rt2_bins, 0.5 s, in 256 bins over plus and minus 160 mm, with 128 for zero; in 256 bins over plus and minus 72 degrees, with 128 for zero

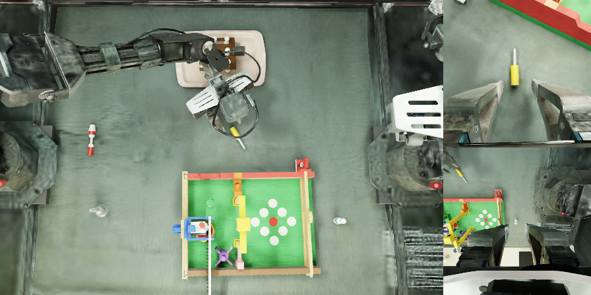R 0 -296 338, 0 1 -100, 0 -100 -1, 23. L 95 -40 36, -53 -28 -80, -50 87 2, 36. Camera -116 -4 858, 18 -2 -98, 0 -100 2

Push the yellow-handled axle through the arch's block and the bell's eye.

0 128 128 128 128 128 128 136 127 127 122 128 128 128 78
